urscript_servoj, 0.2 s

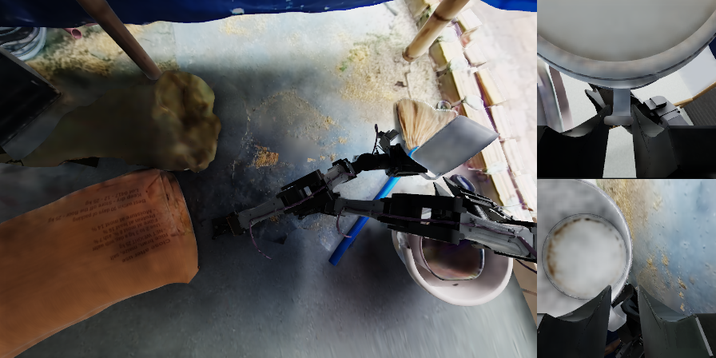R joints -116 104 100 -85 -61 2, 0 -525 259, 78 -39 -49, -43 24 -87, 28. L joints -76 143 102 67 25 -107, 58 -459 262, -20 -90 39, 19 36 92, 22. Camera 65 80 784, 12 -8 -99, -21 -98 6
servoj([-2.0278, 1.8160, 1.7401, -1.4850, -1.0593, 0.0341]) # right
rq_move(173) # right
servoj([-1.3191, 2.4973, 1.7763, 1.1637, 0.4311, -1.8691]) # left
rq_move(191) # left

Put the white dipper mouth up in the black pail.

servoj([-2.0258, 1.8125, 1.7465, -1.4923, -1.0623, 0.0316]) # right
servoj([-1.3261, 2.4942, 1.7910, 1.1780, 0.4353, -1.9052]) # left
rq_move(255) # left
